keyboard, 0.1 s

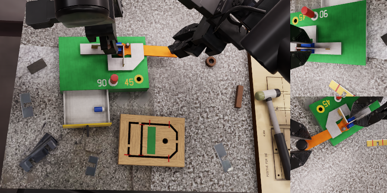R 216 773 323, -31 94 16, 47 1 89, 23. L 63 790 318, 25 97 1, -8 1 100, 15. Camera 866, 17 96 24, 98 -18 0

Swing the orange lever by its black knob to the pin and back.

R> w3 x14
